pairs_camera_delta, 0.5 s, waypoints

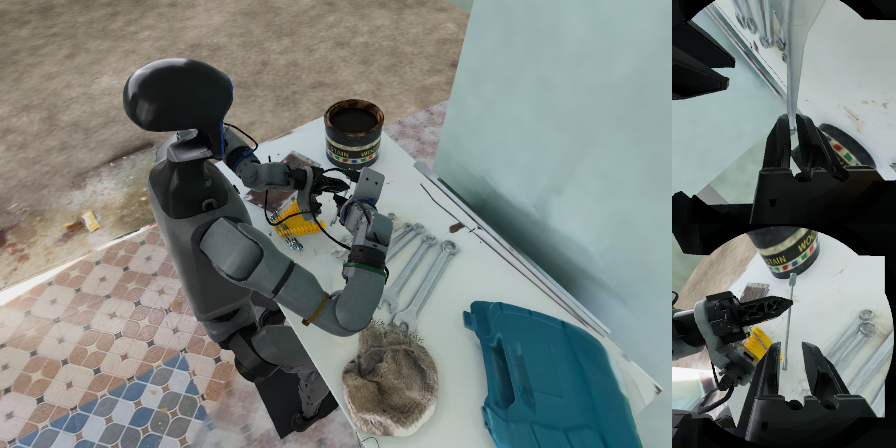R 24 -39 900, -15 -22 96, 90 37 22, 23. L 19 -84 962, 89 12 44, -45 12 89, 9. Camera 783, 0 -62 -78

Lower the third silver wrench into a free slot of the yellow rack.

R: position x=-4 y=-8 z=+7 rotation rx=+0.3 ry=-0.6 rz=-1.3 grip=+1 | L: position x=-3 y=-9 z=-8 rotation rx=-2.1 ry=+3.2 rz=-5.1 grip=-9
